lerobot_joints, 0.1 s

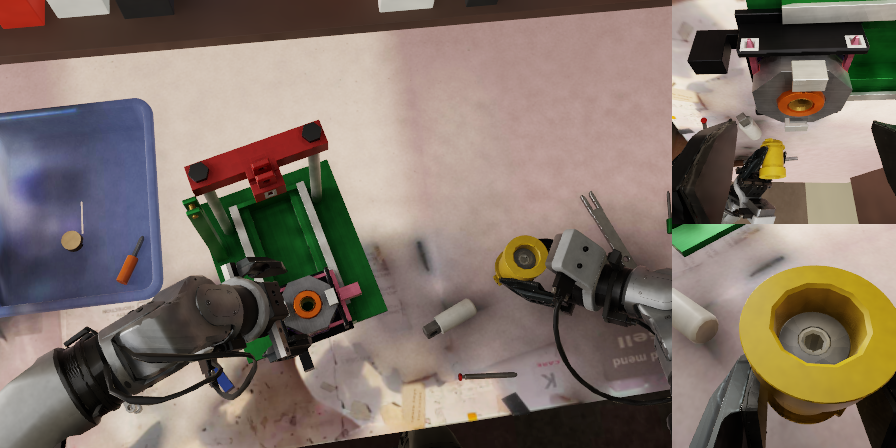R joints -27 -74 43 20 58 -15 54, 285 -209 27, 41 75 -51, 88 -48 -1, 42. L joints -102 74 -77 -28 95 -59 22, 248 56 96, 15 -48 -87, 97 26 3, 74. Camera 107 22 899, 27 -3 -96, -9 -100 0
{"right_j1.pos": -26.6, "right_j2.pos": -74.3, "right_j3.pos": 42.9, "right_j4.pos": 19.8, "right_j5.pos": 58.4, "right_j6.pos": -14.8, "right_j7.pos": 54.4, "right_grip.pos": 52, "left_j1.pos": -102.4, "left_j2.pos": 73.6, "left_j3.pos": -76.8, "left_j4.pos": -27.6, "left_j5.pos": 95.5, "left_j6.pos": -58.8, "left_j7.pos": 21.9, "left_grip.pos": 93}

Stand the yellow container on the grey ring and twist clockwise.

{"right_j1.pos": -26.9, "right_j2.pos": -75.8, "right_j3.pos": 42.1, "right_j4.pos": 18.0, "right_j5.pos": 59.6, "right_j6.pos": -14.1, "right_j7.pos": 54.1, "right_grip.pos": 0, "left_j1.pos": -102.4, "left_j2.pos": 73.6, "left_j3.pos": -76.8, "left_j4.pos": -27.6, "left_j5.pos": 95.5, "left_j6.pos": -58.8, "left_j7.pos": 21.9, "left_grip.pos": 93}
